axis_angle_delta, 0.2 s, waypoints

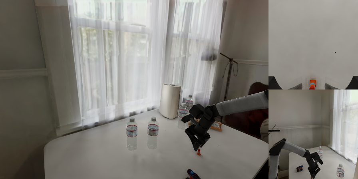R 355 -28 40, 34 0 -94, 0 -100 0, 49. Camera 65 620 551, 79 -55 -28, -57 -82 1

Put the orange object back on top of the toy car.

position: -0.7 0.3 -1.4; rotation: 0.00 0.90 -0.43 1.2; gripper: 4.8
